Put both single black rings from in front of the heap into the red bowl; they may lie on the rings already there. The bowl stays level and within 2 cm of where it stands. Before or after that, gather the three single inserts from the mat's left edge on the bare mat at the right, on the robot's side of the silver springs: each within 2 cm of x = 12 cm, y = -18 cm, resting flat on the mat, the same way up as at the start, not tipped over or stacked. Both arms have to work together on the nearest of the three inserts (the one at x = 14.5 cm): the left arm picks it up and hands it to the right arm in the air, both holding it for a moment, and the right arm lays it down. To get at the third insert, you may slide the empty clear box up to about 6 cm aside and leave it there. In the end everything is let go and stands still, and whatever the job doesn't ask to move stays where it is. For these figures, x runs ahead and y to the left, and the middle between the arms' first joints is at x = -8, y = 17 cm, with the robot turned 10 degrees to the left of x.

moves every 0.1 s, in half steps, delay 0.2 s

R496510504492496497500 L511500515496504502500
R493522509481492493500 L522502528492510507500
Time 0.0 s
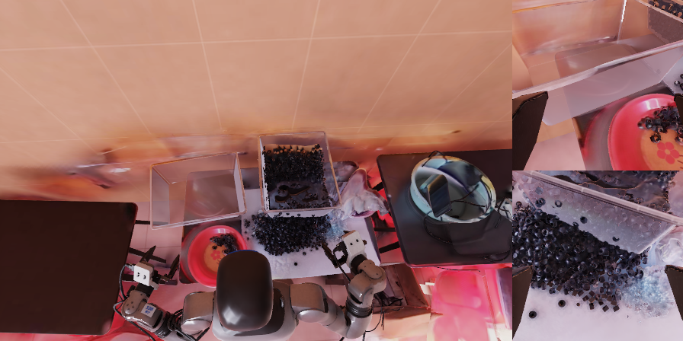C564 R562712293462560570588502547082e570709234 L430716282531527591595497469082e448726224

R483544515471486486500 L542504551485520513500
R479560520465482483500 L555506564479528518500e441474518
R471574518466482480500e525474534 L567510569476536522500e428466531
R469582516469482482500e516484533 L579514566475542518500
R454590505475482486500 L581516558477544518500
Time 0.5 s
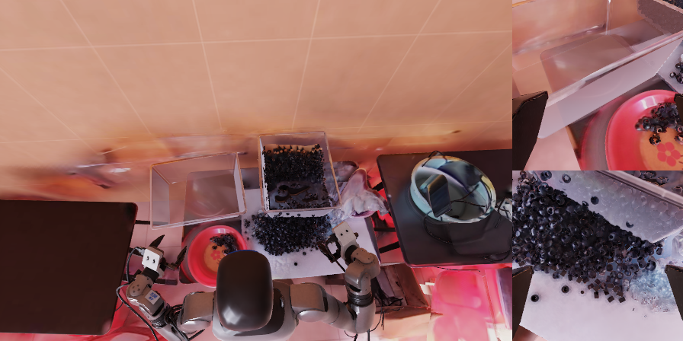C564 R559720296462574555584503555082e573706237 L437716291539539583590502457082e442723227

R454594501479482486500 L578518550477546518500
R449602484487484485479 L569522543477544518500
R448606472493486484479 L565522539479544516500
R450594454501490490460 L563522533481542515488
R458578445508492495466 L559520532483540515488
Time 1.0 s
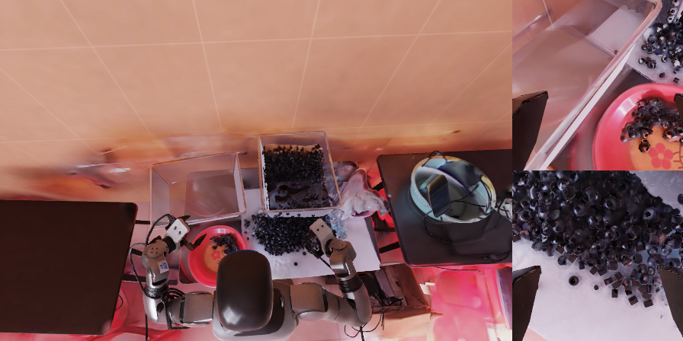C564 R550741296465587536577505563068e572707240 L454719304557557559568506427082e429715242

R466554442514496499480 L554520530483540515466
R470536450518498503495 L552520530485538513471
R477520458518498503500 L550522530485538513485
R481512463518498505500 L547522535487538515500
R486506475514498503500 L541520535489534515500
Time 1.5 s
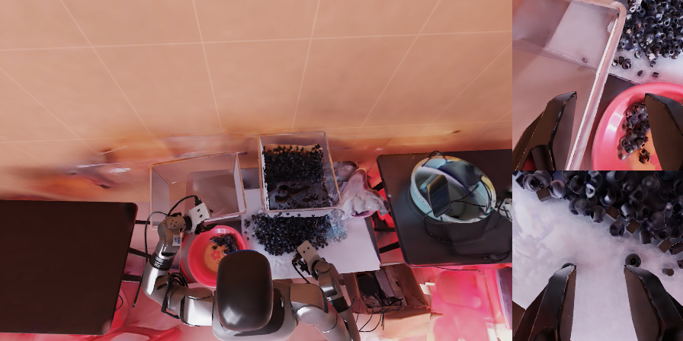C564 R542758281466587537577503564029e564709224 L467722311565569531541502409043e427707259

R489502485510498503500 L535518534491528513500
R492498495506498502500 L522510526493518509500
R494498496 L514502523496512506500e512474529
R494496500 L505494516502506504500e503478516
R496498498 L503490510
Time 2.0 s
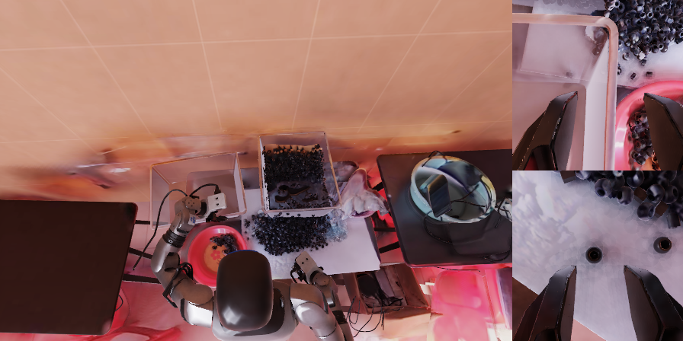C564 R541760276465584542577500564029e560705215 L476727317563577509519496402042e433703272

R496496498 L501486508
R496496500 L499482510
R496496500 L499482510
R496496500 L501482510
R496496498 L501482510
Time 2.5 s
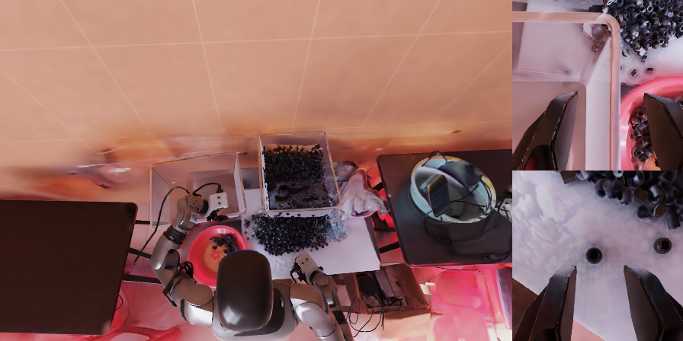C564 R541760276465583542577500564029e560706216 L476728317562578507517495402042e433702273

R496496500 L499482510
R496496500 L499482510506498498500
R496498500 L501482510
R496496500 L501482510506498498500
R496496500 L499482510
R496496500 L501482510506500498500
R490510505 L501496510506500498500
R486522507 L501512510506498498500
R486530507 L501526512506498498500
R488532505 L501530514506500498500
R492524505 L499528516508500499500
R494518502 L499526516508498499500
R496510500 L499514516508498499500
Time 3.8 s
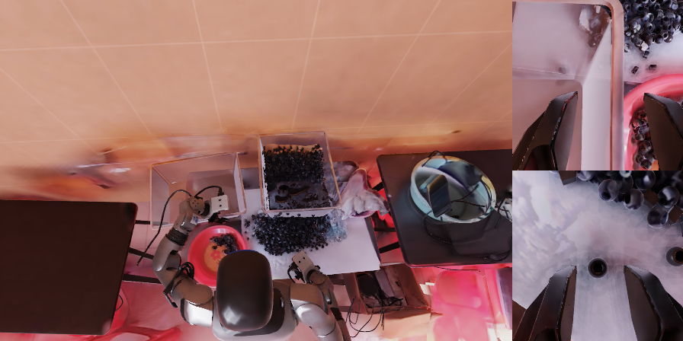C564 R539765278465583543577500564029e559708217 L476736317563578506517494402042e434705272

R496504500 L499506516508500499500
R496502500500500502492 L499494514508500499492
R498502498500500502492 L501490512506500500492
R498502498500500500484 L501486512506498500484
R500502498500500500486 L501486512506498500484
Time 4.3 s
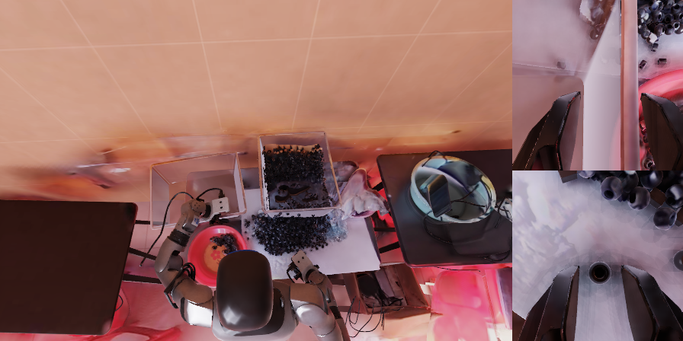C564 R538766278464583543577500564024e559709218 L476741317563578506517495402037e434707271

R500502498500500500489 L501484514506498498484
R500502498498500500492 L501484512506498498486
R500502496498500500495 L501484510506500498489
R500502496498500500495 L503484510506500498492
L501484510506500498495
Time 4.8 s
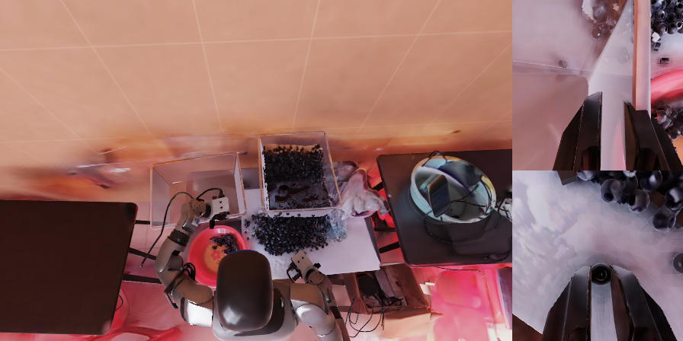C564 R538766278464583543576499565011e559710218 L476741318562578507518495402010e434707271

L501486508504500498495
R500482494 L497486510
R499462492500500502491 L491486513
R504434494505488514491 L487486513
R506418496512478527491 L483486513
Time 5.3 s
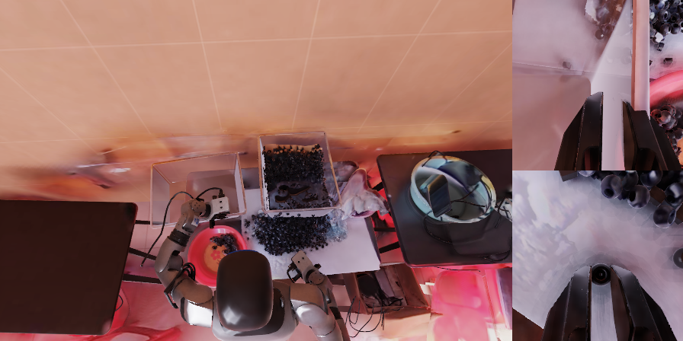C564 R539765277465583543577500564011e559708217 L476741319562578508517497401009e434707271

R504404504515468539491 L481486513
R499394510516462547491 L481488515
R477394520507458544491 L481488515
R456392527501456540491 L481490515
R434414531494462527491 L481490513
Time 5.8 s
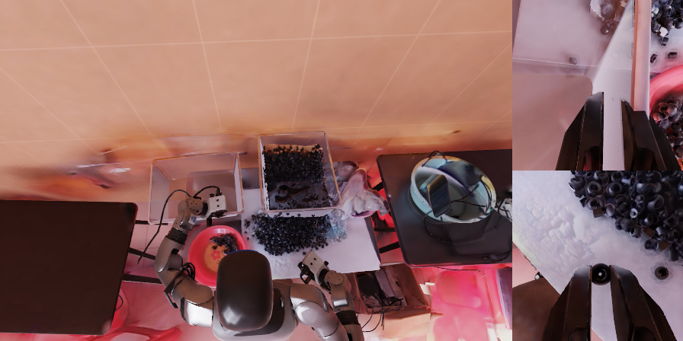C564 R539748276439570536560512579010e565701217 L473740320563577508516498401008e434706272

R424438528487470515491 L479490514
R421466522484478505491 L479490514
R425482516484482501491 L479490514e494480506
R430496509486484497491 L479490514e494480506
R432502507485486493491 L481492511
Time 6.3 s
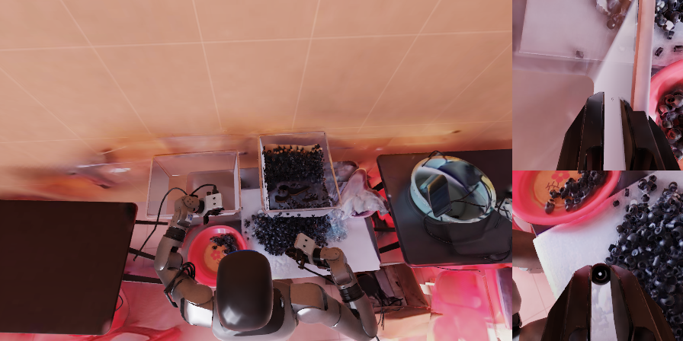C564 R525732284423561516536522591010e574703236 L470740322563577508515498401007e434705272

R432508505487486491491 L481492513500496500495
R432512503487486491491 L479492512
R422522502489486489491 L479490514
R414528504493484486491e437526597 L479492514
R402542501497482484491e424522588 L479492514
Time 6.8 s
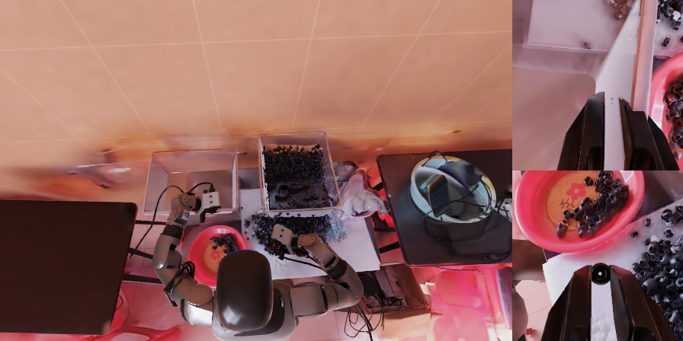C564 R508732288424565504526525593010e569710258 L467740324563577508515499401007e434703273

R394552498501480486491 L481492511
R389560490509478489491 L485490509
R393566494519480489491 L489490509
R395568488528478496491 L492492507
R396570484532478502491 L494492506
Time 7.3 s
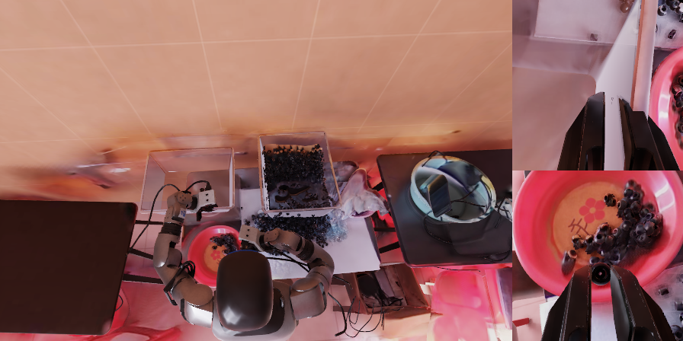C564 R484741288430571493514522596010e552717274 L464740325563577509515499401007e434702274

R415568484532480504491 L494492504e496484504
R425564488531482506491 L494492504e494482502
R448556498523488506491 L494494504
R462548505514492505491 L494492504
R477532508508496505491 L496492504
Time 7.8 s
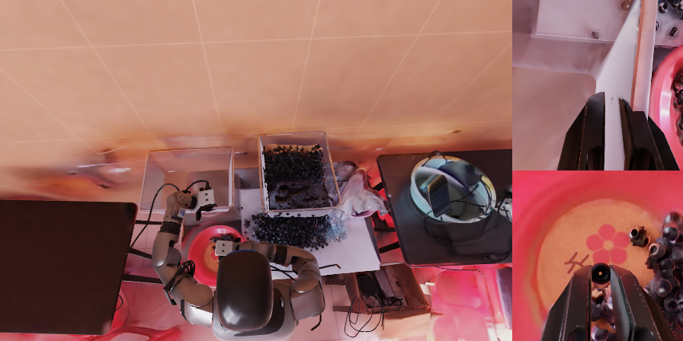C564 R466758282431573496500505600010e539720275 L463740325562578509515499401007e434701275

R480520505506498504491 L496492504
R486504505504498504519 L494492504498494498539
R488496505504498504519 L494492504498494498539
R492492507504500504514 L499484510504498498527
R492492507 L501482510506498498508
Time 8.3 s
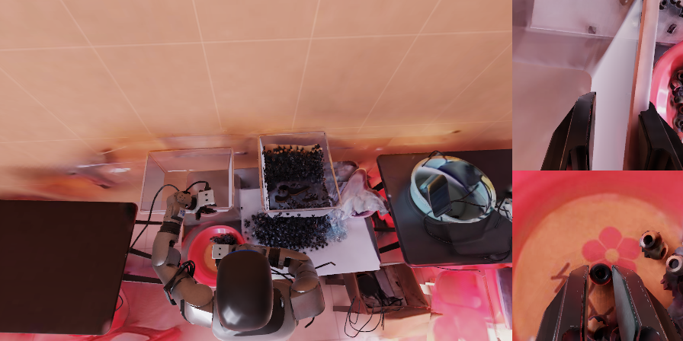C564 R463765283431572498498501600020e536721274 L463742325562578507517496401028e434701275

R492490507 L501482510
R492490507 L501480510506500498500
R492490507 L501480514506498496500
R492490507 L499480514506498496500
R492490507 L501480512506498496500
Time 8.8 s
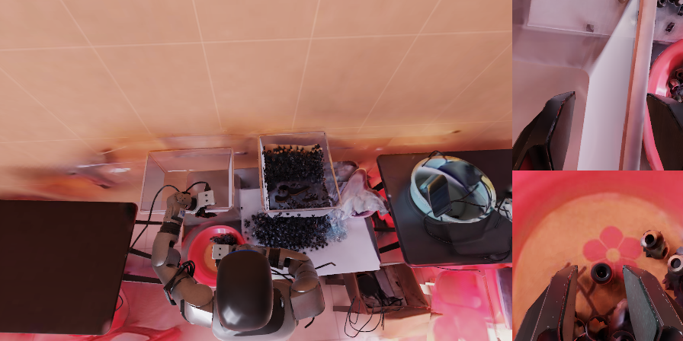C564 R463766282431572498498501600028e536721273 L463742324561579507517495402045e434701275

R492490507 L505478512506500496500
R492490507 L505478512506500496500
R494492504 L505478512506500498500
R494494502 L505478514506500498500
R496496502 L505478514506500498500
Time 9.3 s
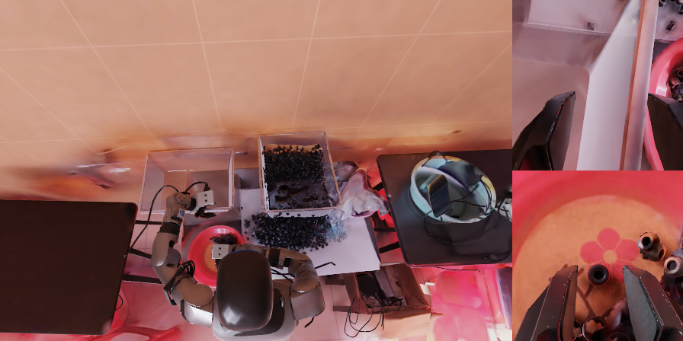C564 R462765283430572498498500600028e536721274 L462742324562578507517495402045e434701275

R496496502 L503478514508500497500
R496496502 L503478514508500497500
L503478514508500497500
L503480514506498498500
L503480514506498498500
L503480514506498498500
L503478514508500497500
L503478514508500497500
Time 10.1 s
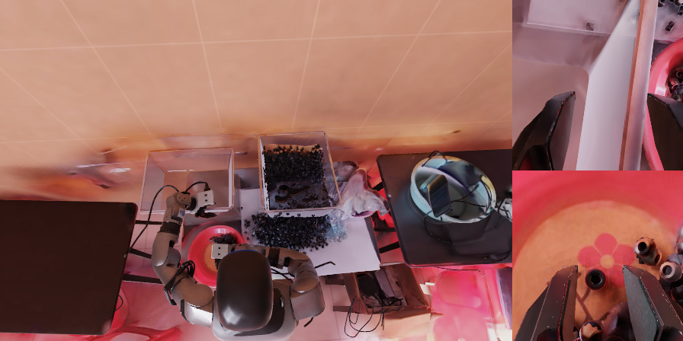C564 R462765283430571499498499600028e535721274 L462742324562579506517494402045e434701275

L503482512506500498500
L503482512506500498500
L501482512506500498500
L503484510506500498500
L503484510506500498500
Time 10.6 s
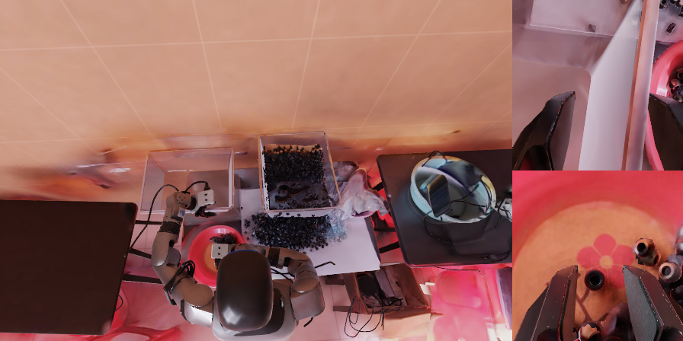C564 R462765283430571499498499600028e535721274 L462741325562578507517495402045e434700275

L503484510506500498500
L501486510
L503486510
R508482501 L501470510
R514462503 L503454508
R531450516500512502500 L503438508
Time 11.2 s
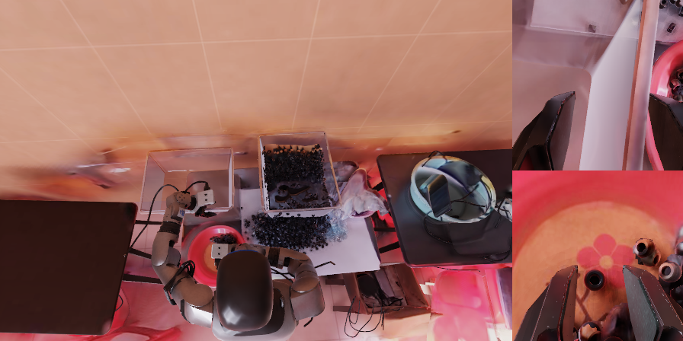C564 R462764284430571499498499600028e537721274 L462741325562578507517496402045e434700275

R546450531498526504500 L503432508
R560466554501548508500 L503434508
R567482567503562512500 L503440508
R572490579505570514500 L502452506
R573490585507572514500 L500460506
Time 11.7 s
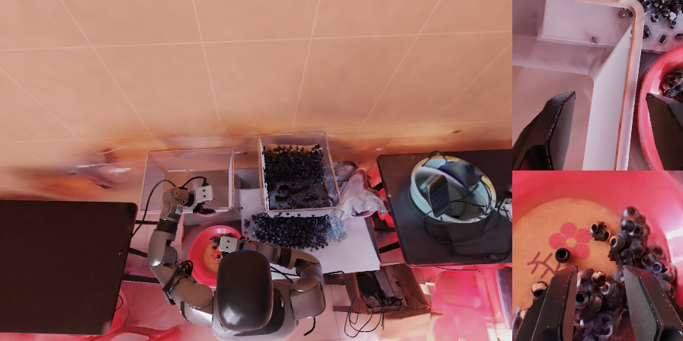C564 R471756291429569514518498598028e543721271 L462732325561579508517496402045e432696275

R570490583507570514500 L500472506
R568490577505566514500 L501478508
R548496573505550510500 L501480508e496480500
R527506570500536506500e471510494 L501480508e496478500
R509522568496522498500e461506517 L502486506
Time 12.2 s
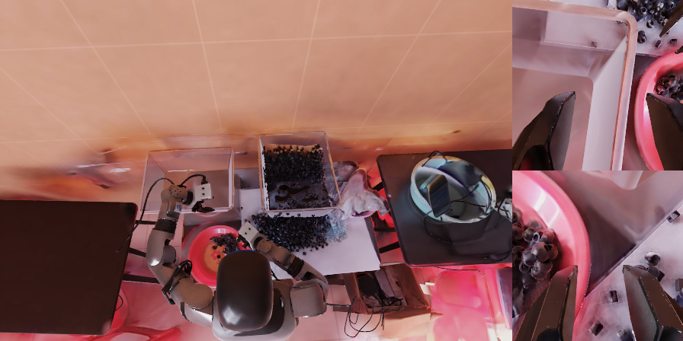C564 R486755308440561552565498576028e548725260 L462728325561579507517496402045e432694275

R503526570496516494500 L502490506
R501530562495510492500 L501486508
R498530552494510494500 L501484508
R499524536496506494500 L501484508
R500518524498504496500 L501484508
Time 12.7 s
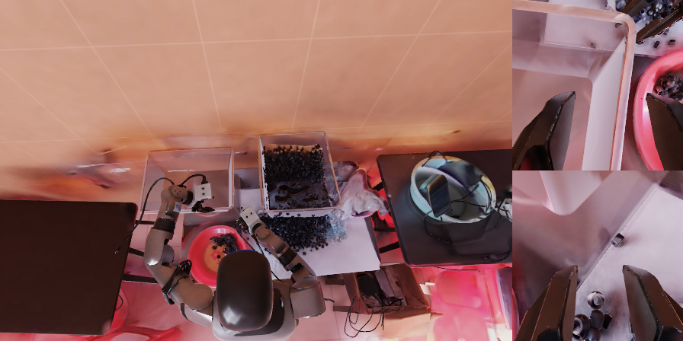C564 R486758324449562560576500565028e540725265 L463728325562578507517496402045e432692275

R503512510 L501484508
R500506504 L501484508
L499484508
L500486506
L500490504
